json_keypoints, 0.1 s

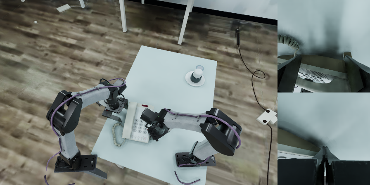R 120 -94 20, 6 2 -100, -85 -52 -6, 0. L 259 70 36, -4 -7 -100, 92 -40 -1, 87. Camera -144 -31 905, 54 0 -84, -3 -100 -2
{"right": {"points": [113.5, -96.9, 140.1, 128.9, -89.2, 20.9, 111.8, -99.6, 19.8]}, "left": {"points": [263.6, 78.4, 155.4, 307.4, 48.9, 35.2, 209.7, 91.5, 36.4]}}

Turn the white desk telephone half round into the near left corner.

{"right": {"points": [121.7, -55.1, 146.3, 139.3, -37.0, 28.5, 122.8, -48.1, 26.0]}, "left": {"points": [280.8, 78.4, 156.7, 315.1, 35.6, 37.3, 227.1, 96.4, 38.2]}}
